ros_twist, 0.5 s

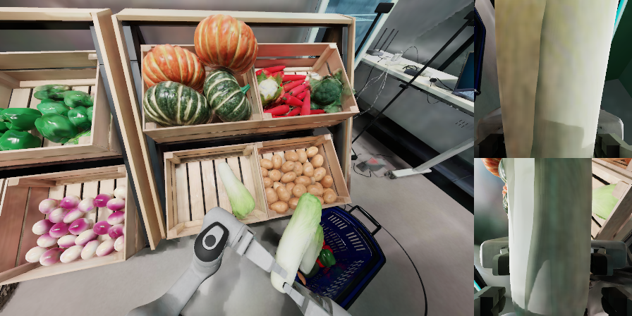R 393 -29 614, 17 99 0, 20 -4 -98, 78. L 419 -9 619, -18 -98 0, -20 4 98, 74. Camera 357 120 1160, 58 25 -78, 43 -90 2

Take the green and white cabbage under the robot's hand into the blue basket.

right_twist: {linear: {x: 0.003, y: 0.014, z: -0.001}, angular: {x: 0.00, y: 0.00, z: 0.00}}
right_gripper: {position: 0.078}
left_twist: {linear: {x: 0.000, y: 0.000, z: 0.000}, angular: {x: 0.00, y: 0.00, z: 0.00}}
left_gripper: {position: 0.032}
